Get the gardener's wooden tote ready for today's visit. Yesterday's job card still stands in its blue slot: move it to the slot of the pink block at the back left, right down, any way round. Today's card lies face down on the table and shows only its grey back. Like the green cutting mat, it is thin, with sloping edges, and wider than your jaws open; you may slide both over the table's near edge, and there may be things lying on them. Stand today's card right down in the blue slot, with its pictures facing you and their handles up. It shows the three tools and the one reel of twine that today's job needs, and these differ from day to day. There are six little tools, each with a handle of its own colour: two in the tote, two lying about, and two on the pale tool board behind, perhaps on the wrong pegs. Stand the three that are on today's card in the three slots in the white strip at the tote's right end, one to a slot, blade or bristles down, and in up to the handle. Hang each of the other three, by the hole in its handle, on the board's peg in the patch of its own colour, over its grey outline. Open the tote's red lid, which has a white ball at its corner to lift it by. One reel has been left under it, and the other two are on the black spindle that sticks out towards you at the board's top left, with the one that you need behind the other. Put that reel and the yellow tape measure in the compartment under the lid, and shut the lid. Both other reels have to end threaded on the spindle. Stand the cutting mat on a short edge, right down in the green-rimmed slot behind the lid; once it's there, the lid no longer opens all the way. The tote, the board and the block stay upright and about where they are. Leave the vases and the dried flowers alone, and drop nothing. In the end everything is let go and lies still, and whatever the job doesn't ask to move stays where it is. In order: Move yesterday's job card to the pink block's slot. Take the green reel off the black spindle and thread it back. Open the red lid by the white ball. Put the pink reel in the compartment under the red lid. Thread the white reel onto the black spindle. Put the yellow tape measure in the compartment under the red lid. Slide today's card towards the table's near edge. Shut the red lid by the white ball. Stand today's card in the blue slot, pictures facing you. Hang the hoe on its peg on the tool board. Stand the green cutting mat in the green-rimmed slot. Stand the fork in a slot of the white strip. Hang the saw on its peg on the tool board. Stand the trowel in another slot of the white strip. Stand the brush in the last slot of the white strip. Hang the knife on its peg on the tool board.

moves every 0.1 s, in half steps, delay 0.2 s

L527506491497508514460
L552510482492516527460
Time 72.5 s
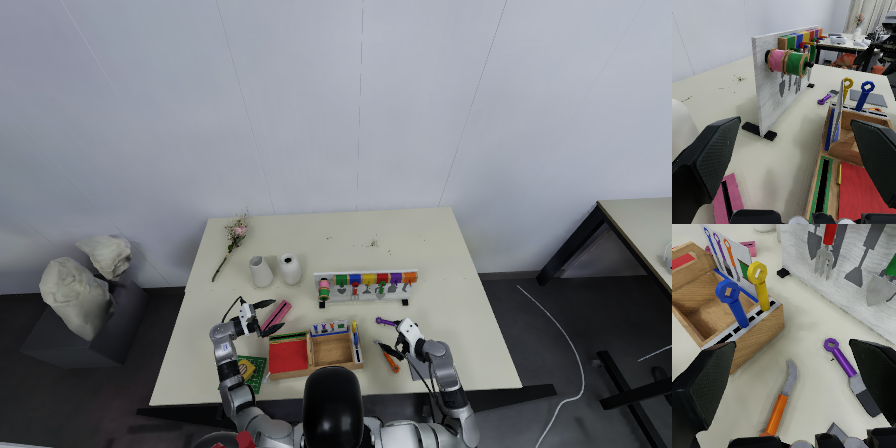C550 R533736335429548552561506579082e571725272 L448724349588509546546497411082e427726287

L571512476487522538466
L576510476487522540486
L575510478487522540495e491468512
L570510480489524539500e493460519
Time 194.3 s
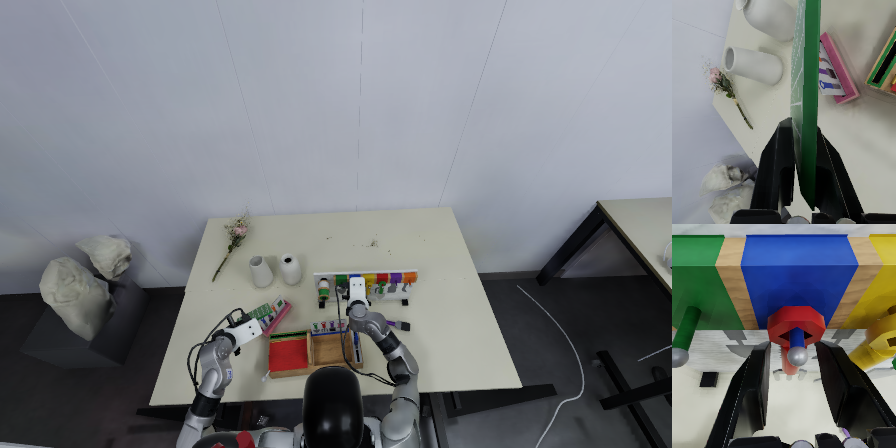C550 R508734374497551586600501503030e540722308 L425719340511567574539565435005e414706265

L544520498468530477496
L542520492467530481496
L535522486468528483496
L530514484471528487496
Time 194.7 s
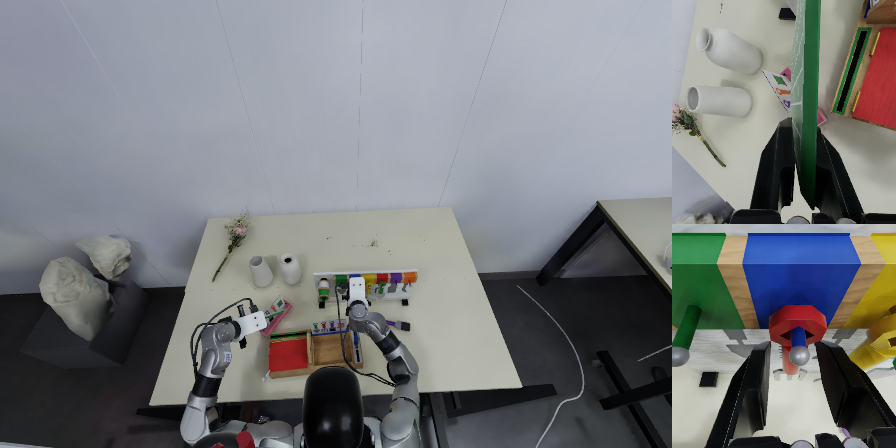C550 R508734374497551586600500503030e540722308 L435721341534576555532546417005e416702273

L515502489483518489496
L513498490488514491496e503486508
L511496487490514492496e501482503
L518494486490516487496
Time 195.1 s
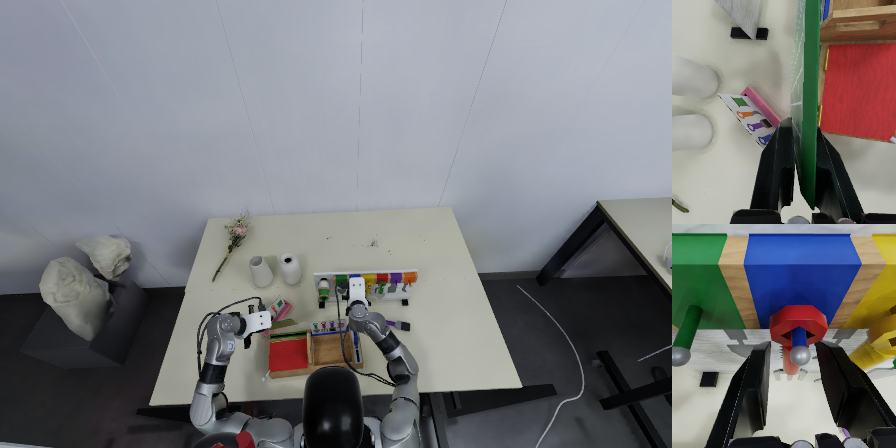C550 R508734374497551586600501503030e540722308 L440726338546582534520528406005e418705280

L517494489492514486496
L514488497500508489496
L514486503503504493496
L512488507505502493496e501484498
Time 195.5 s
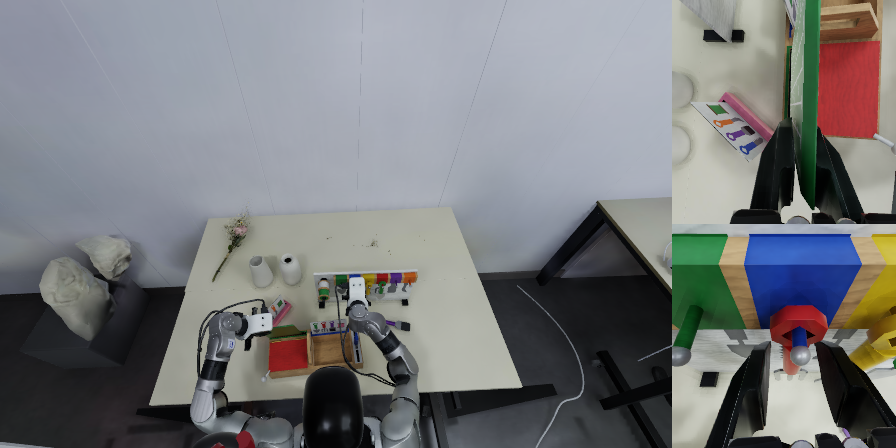C550 R508734374497551586600501504030e540722308 L442730335550583523513519403005e418704281

L514490508505502493496e501484498
L512490507505502493496
L510486508505500493496
L508480507507500494496
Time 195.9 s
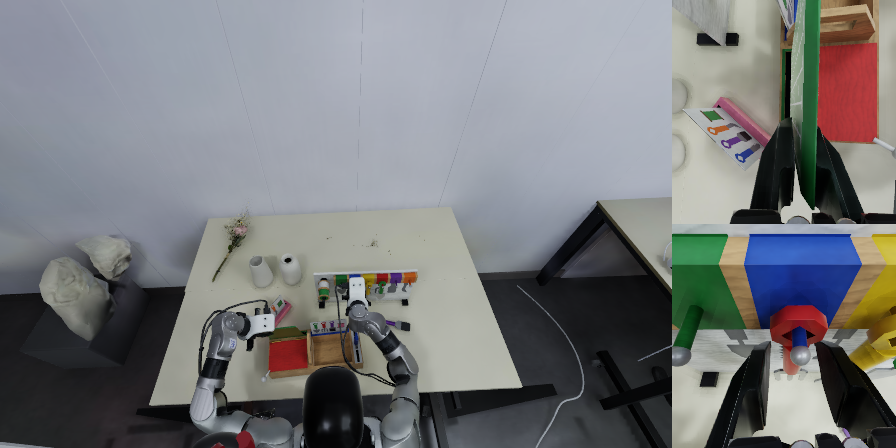C550 R508734374497551586600501504030e540722308 L444731335551583521511517402005e418703281

L506480507507498494496
L505480508507498492496
L503480508505498493496
L503480508505500493496
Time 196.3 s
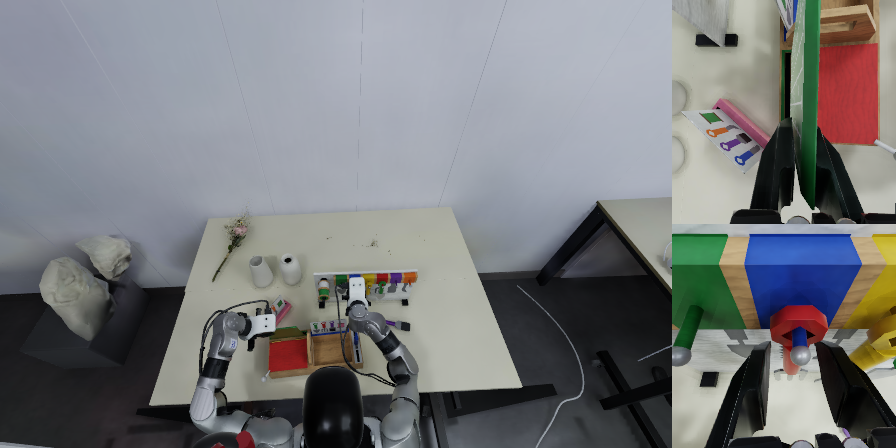C550 R508734374497551586600501504030e540722308 L444732335551584521511518402005e418703281

L502482505504500495496
L502484505506500496496
L500486504
L499490504
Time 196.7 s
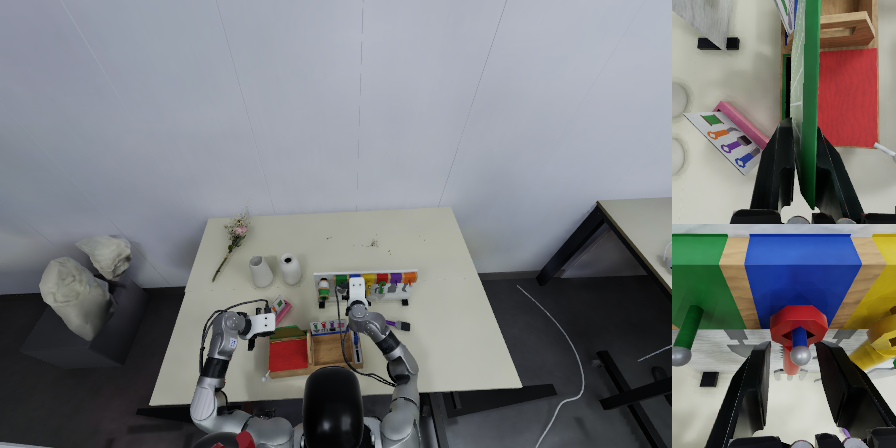C550 R508734374497551586600501504030e540722308 L445731335553582521511518402005e418703281

L499496502
hold
hold
hold
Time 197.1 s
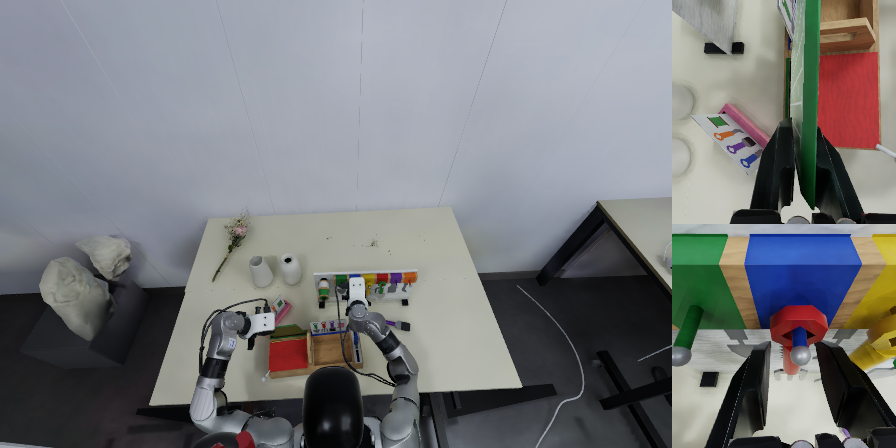C550 R508734374497551586600501504030e540722308 L445729336554581523512520403005e418702281

hold
R500500500500500500470 L499504502
R500500500500500500470 L499510502
R500500500500500500484 L499514504498500499496
R498500499500498500488 L499518504496500500496
R498500499500498500488 L494520504494500500496
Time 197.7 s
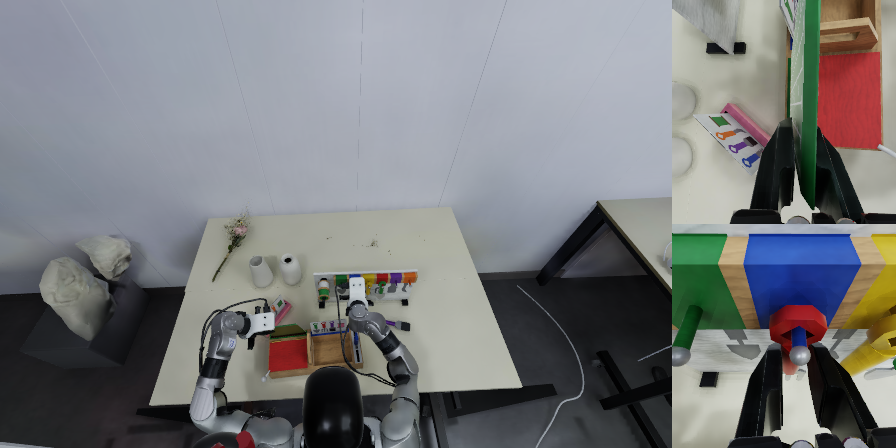C550 R508734374497551586600500503014e540722308 L445729336554581523512520403005e418702281

R500500500500500500488 L489522502492500503496
R499498497 L489518502492500505496e505492510
R500496494499504502490 L490516503491500507496e506488511
R501494492499506502490 L495520502486500508496
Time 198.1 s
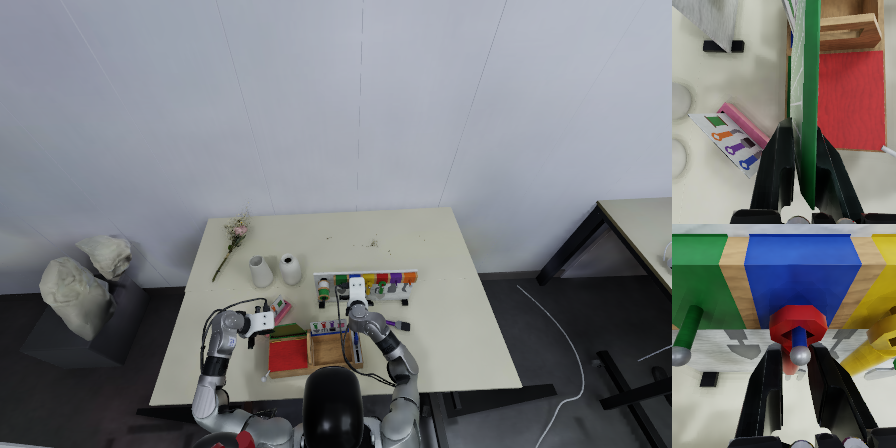C550 R508734374497551586600501504014e540722308 L444731337555581522512518402005e419703282

R502494490499508502490 L503524503484498509496
R501496492 L503520503486500508496
R500498496 L501518503487498510496
L503520503490498509496
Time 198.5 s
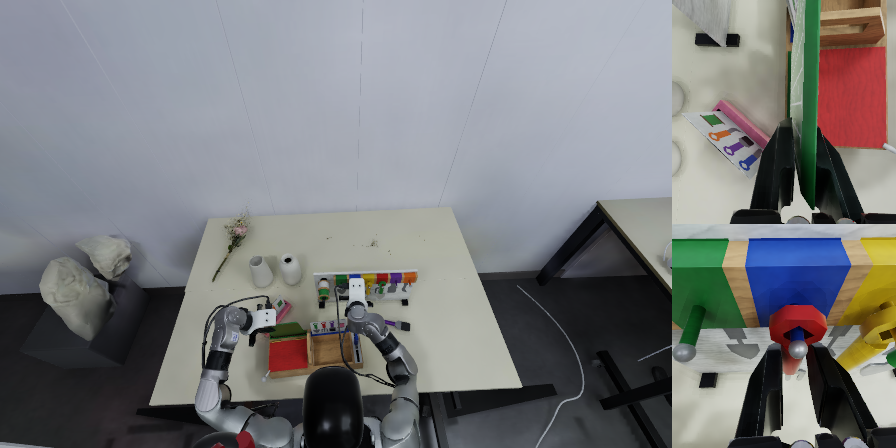C550 R508733373500550587600500500014e539723308 L445733338552584517511513402005e420702285

L505518504490498509496
L501514503493500506496e505488508
L500510500496500505496e503488503
L499510497
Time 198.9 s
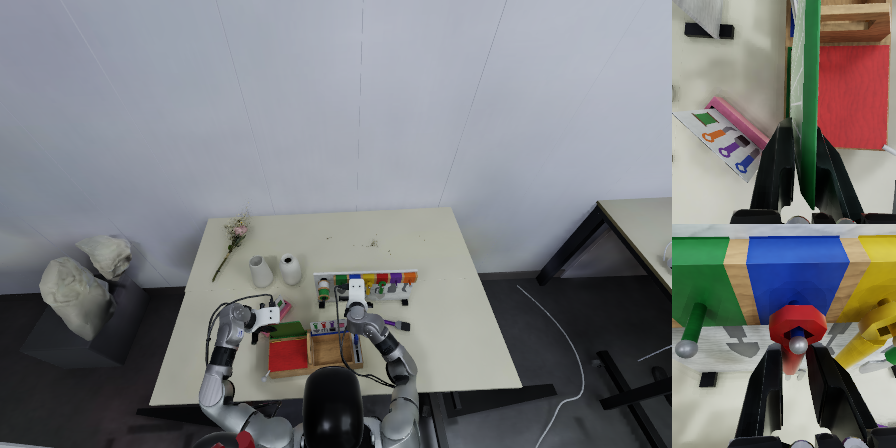C550 R508733373500550587600500500014e539723307 L445734339549586514512509401005e421702287

L501508498
L500506500
L500506500
hold
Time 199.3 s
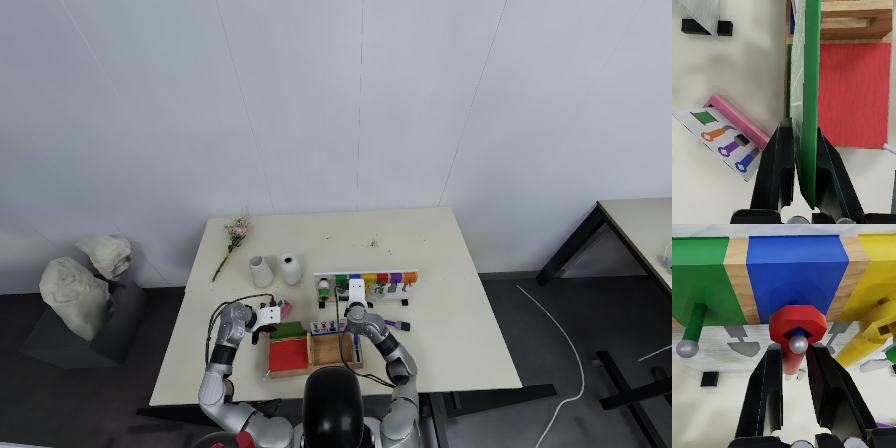C550 R508733373500550586600501500014e539723307 L445735339547587513512508401005e422701288

hold
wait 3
R501498498 L501512503496500500496
R500498496 L502522505490500498496
R498498493 L500534506489500500496
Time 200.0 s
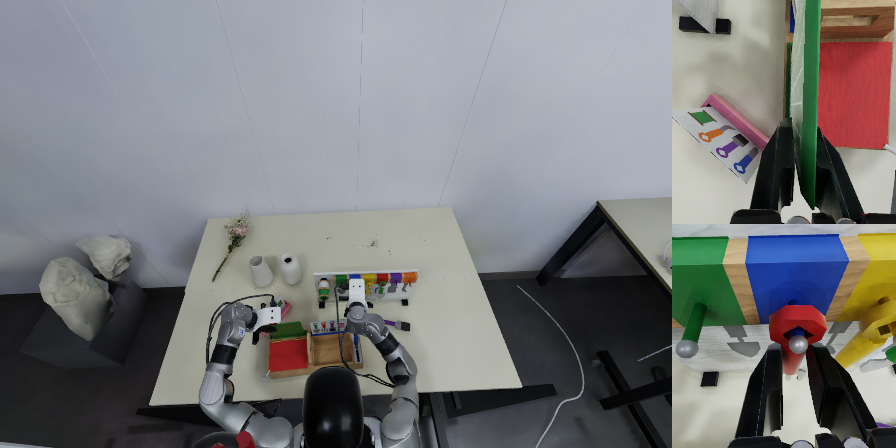C550 R508733373500551586600501499014e539723307 L445736339547587512512507401005e422701288

R499500491 L498538506492502499496
R501504492 L497534503
R500504489 L497530501
R500502489 L498518499e500492500
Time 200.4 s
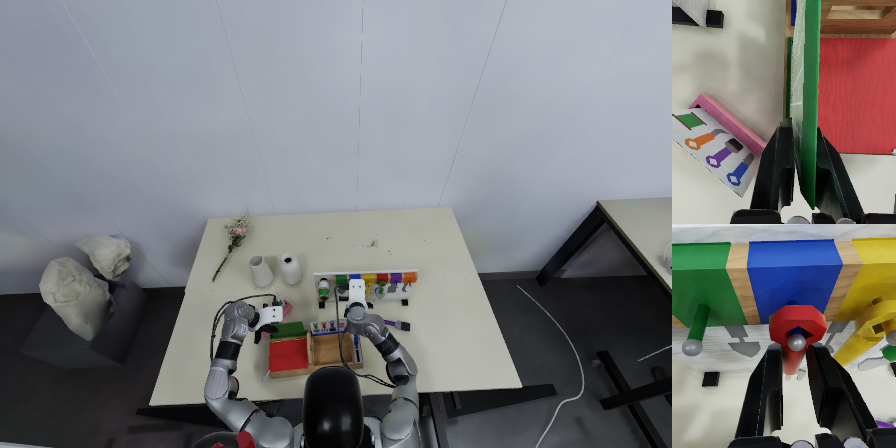C550 R508732372501550587600501499014e539723307 L446741340548587508512502401005e423703291

R500502489 L499510497e500488500
R500502494 L500506496498500499526
R501502496 L501504498498498499526
L500500500498500499519
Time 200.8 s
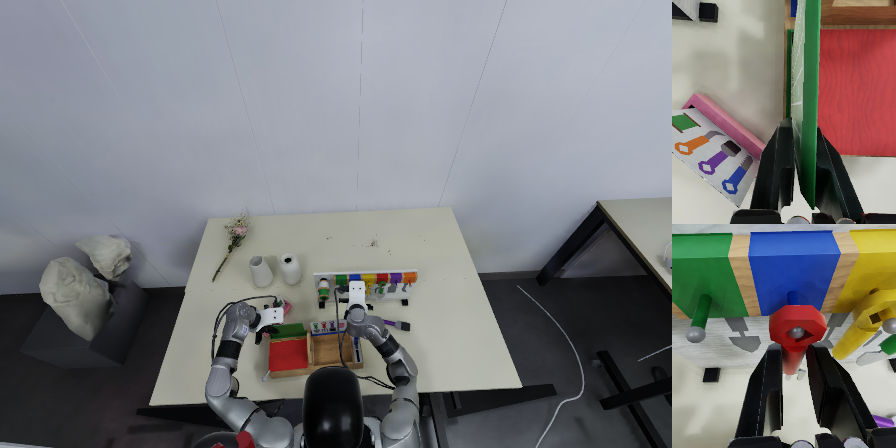C550 R508732370501550586600501499014e540724307 L445743340547588507512502401008e424703291

hold
hold
hold
hold
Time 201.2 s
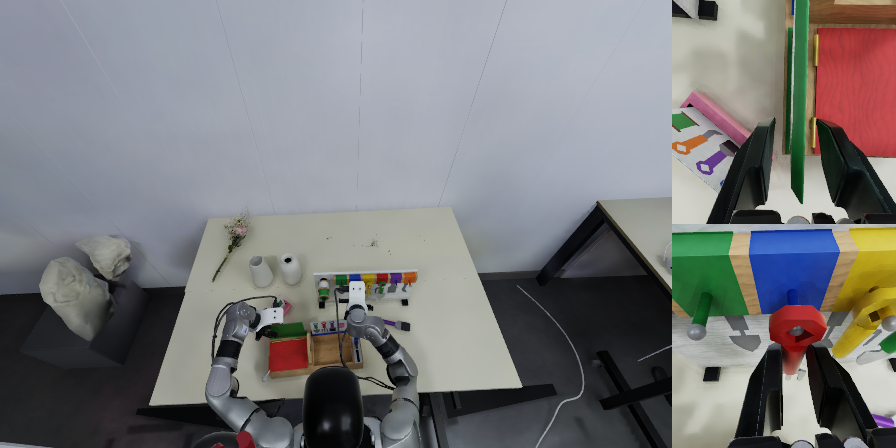C550 R508732370500550586600501499014e540724307 L445744341548588507512501401030e424702291

L475500497499500513500
L455500493498498521500
L443502493498498527500
L459504495497498520500
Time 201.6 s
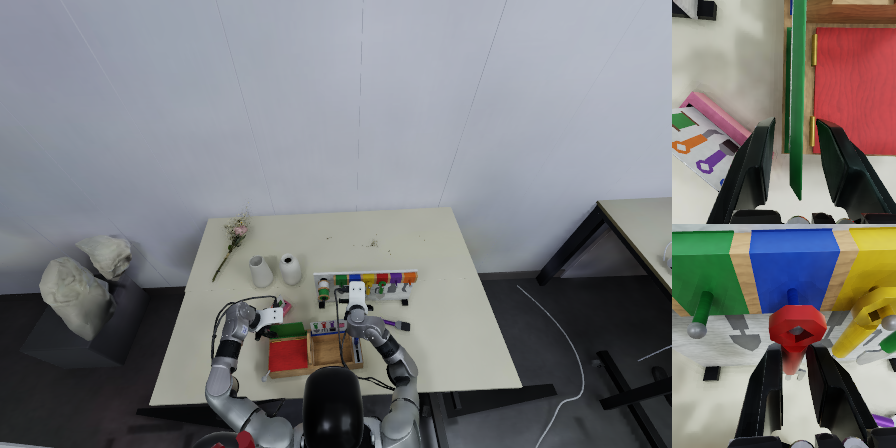C550 R508732370500550586600501499014e540724307 L444743340546589507512501401030e424702291

L465502497497500518500
L467502498498498516500
L467504496498500516500
L469504497499500514500
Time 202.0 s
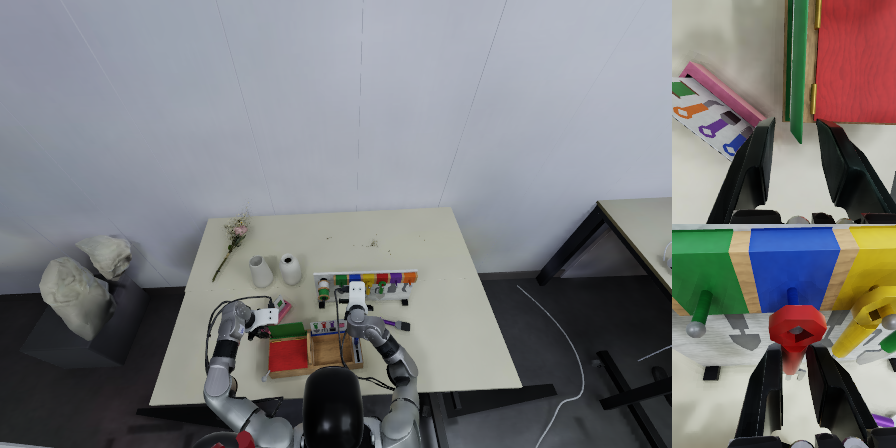C550 R508732370500550586600501499014e540724307 L438743340536593506512502401030e424701291

L471502497499498513500e501482498
L474502496499498513500e503480499
L476502495498498510500
L479510492495498509500
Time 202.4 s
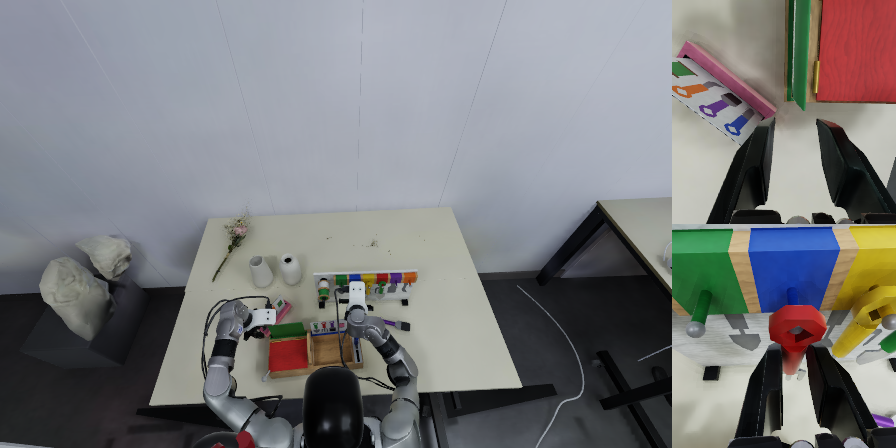C550 R508732370500550586600501499014e540724307 L433742340528596506512503401030e424699291

L484504496497498507500
L490502498
L494504500
L494504500
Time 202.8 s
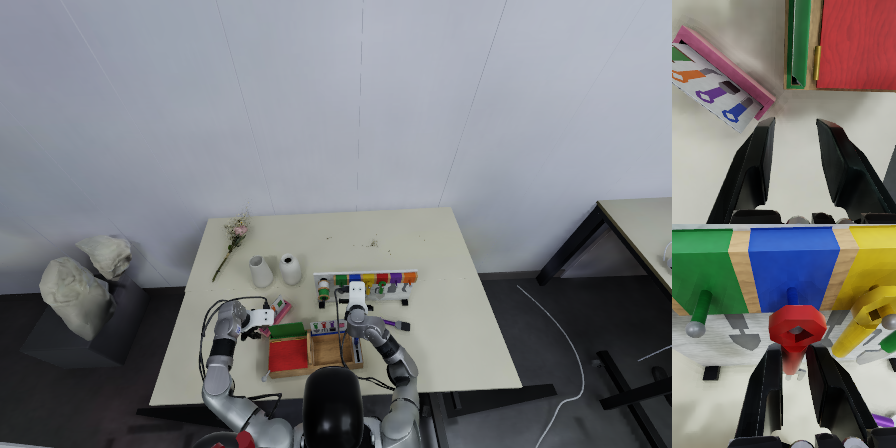C550 R508732370500550586600501499014e540724307 L431743339525597505512502401030e424697291

L494502500
L494502500
L496502500
hold
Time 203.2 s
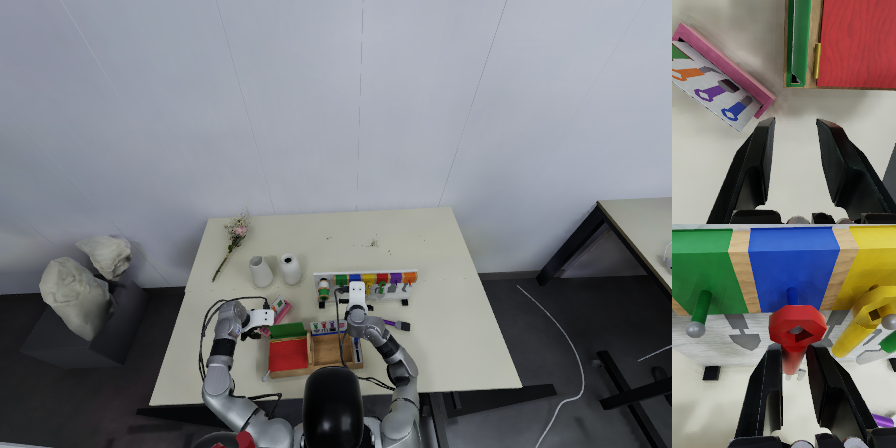C550 R508732370500550586600501499014e540724307 L431743339524597505512502401030e424697291

hold
hold
R499502491497500501490
R500502483
R501500475500490500490
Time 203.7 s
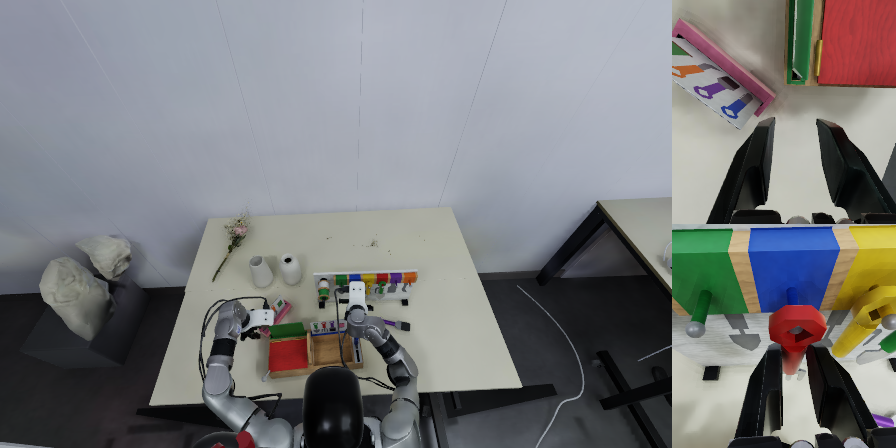C550 R508732370500551586600501499014e540725306 L430743339523597505513502401030e424697291

R503496471504482500490
R510492469508470501490
R505488470508458501490
R509484465508452501490
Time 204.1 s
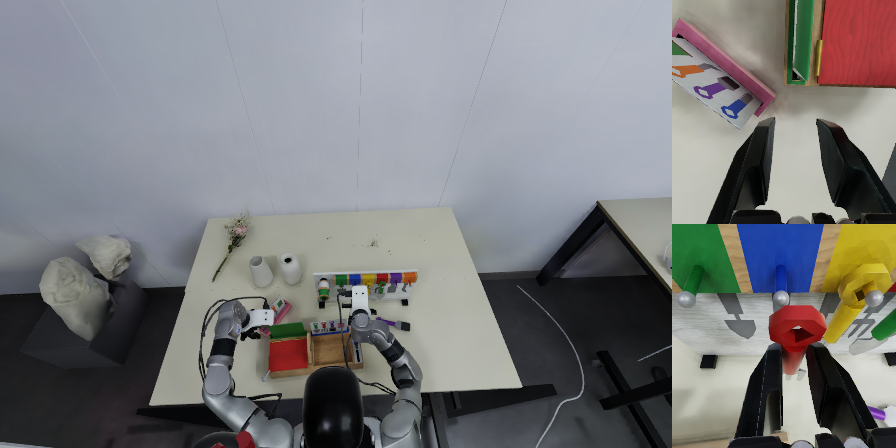C550 R510733366496551586600500505014e544726304 L430743339523597505513502401030e424697291

R506484457508450501490
R505486448506450500490
R503482443506450500490
R505478438505452498490
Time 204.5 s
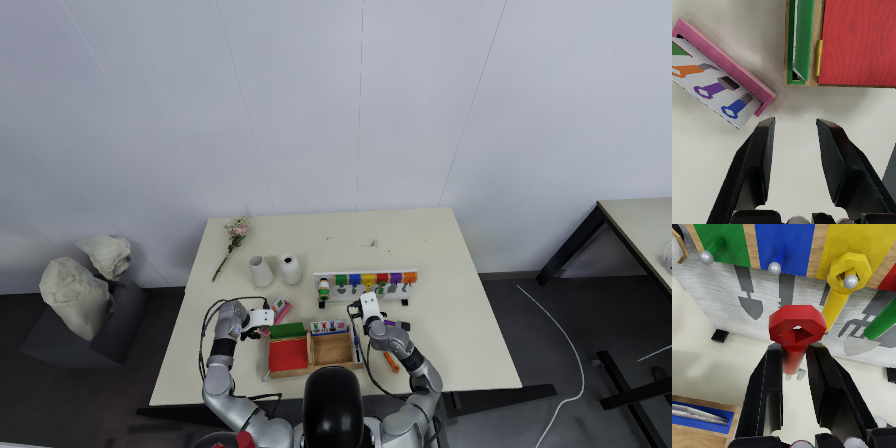C550 R514732359473548583595499531014e556725298 L430743339523597505513502401030e424697291

R506478434506454496490
R501478430506454496490
R500480429506456496490
R497478430506456496490
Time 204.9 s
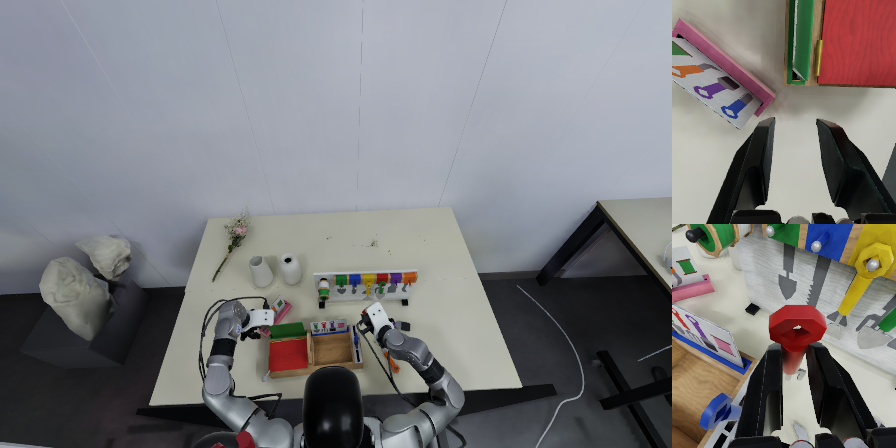C550 R515730348450548572581498558014e567720290 L430743339523597505513502401030e424697291

R496476434508456497490
R493480440508454495490
R493482446508454495490
R492486454508456495490
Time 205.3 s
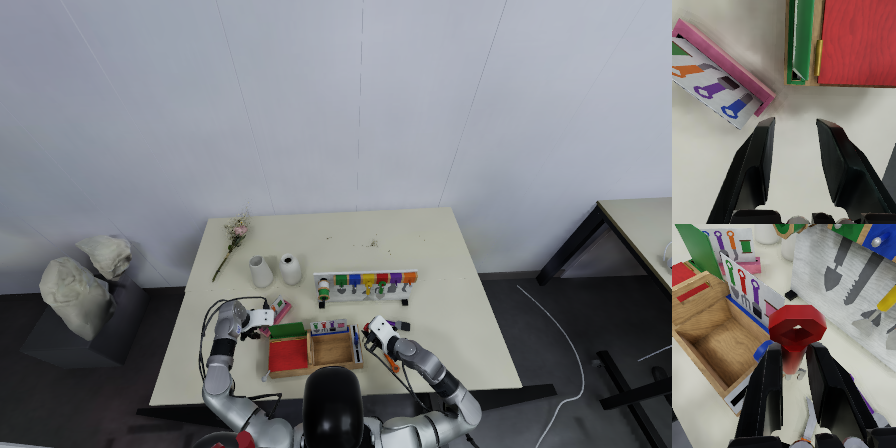C550 R515729335433550555562496579014e572716281 L430743339523597505513502401030e424697291

R492490458508456497490
R490494466506456496490
R491498473506456496490
R491504484503458497490
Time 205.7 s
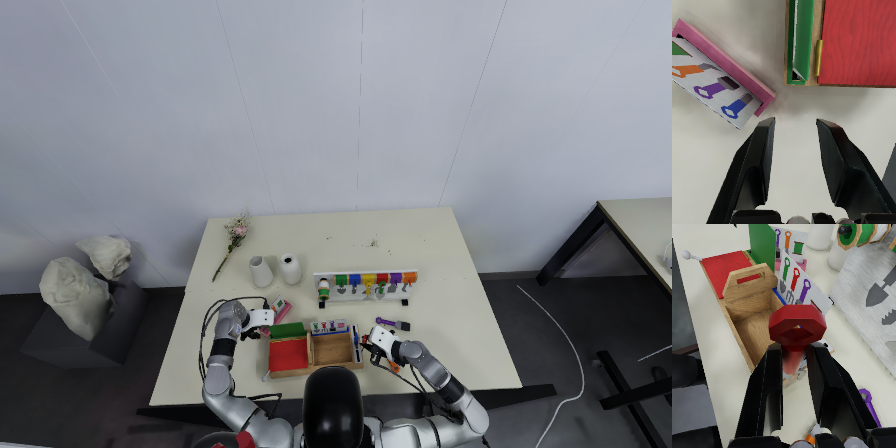C550 R512727325421550535536492593014e574713278 L430743339523597505513502401030e424697291

R490510487503458499490
R489512496501458498490
R489516500500458500490
R496522505498474499490
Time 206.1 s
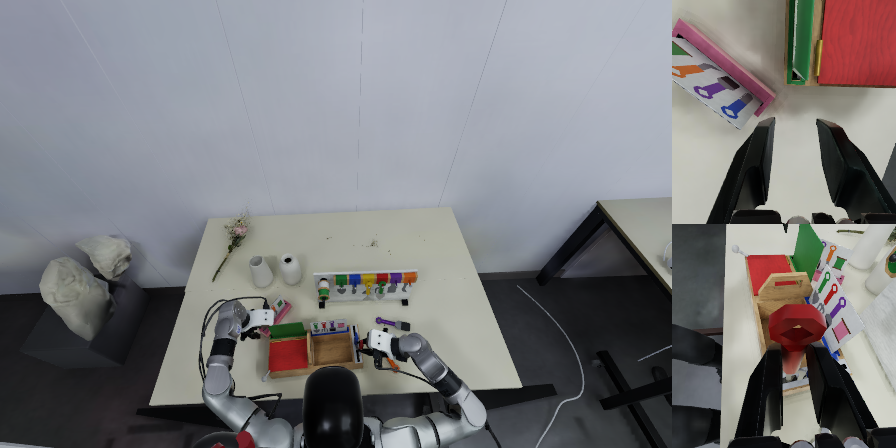C550 R510726322414550513508489599014e573713281 L430743339523597505513502401030e424697291

R502528505496490499490
R505524504
R503520503500498500490
R503520503
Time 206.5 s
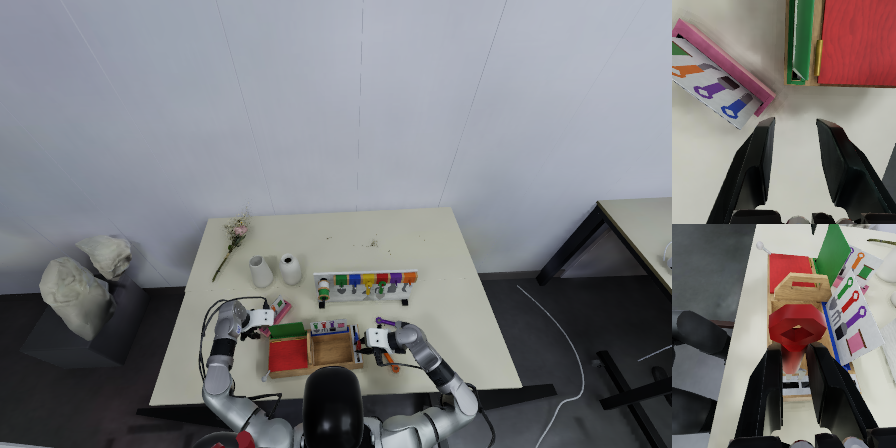C550 R508729322413550500493489599014e571715286 L430743339523597505513502401030e424697291

R503514503
R503508503
R503504503
R503504503
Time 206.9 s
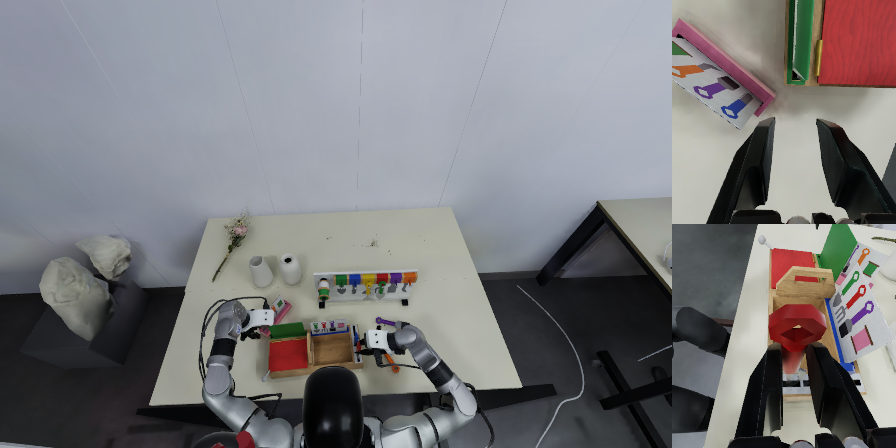C550 R508731322413550499492489599014e570716285 L430743339523597505513502401030e424697291

R503502503
R503502503
hold
hold
hold
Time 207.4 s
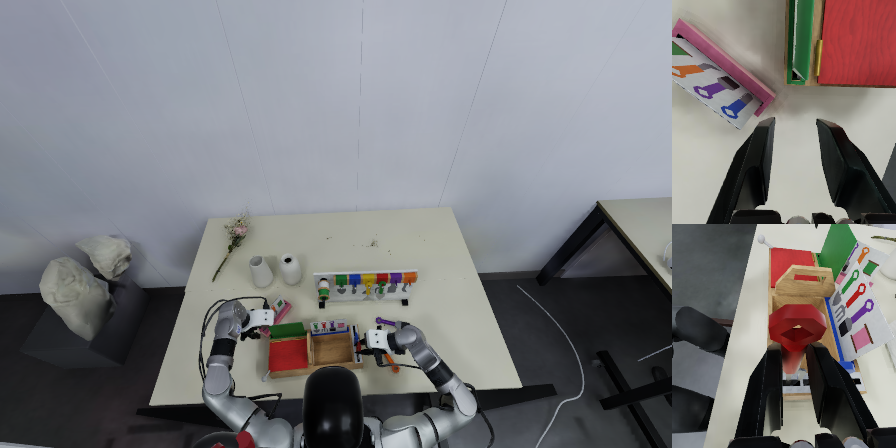C550 R509732322413550499492489599014e570716285 L430743339523597505513502401030e424697291

hold
R500504500
R500508500501498498490
R502510501
R503512499499494497490
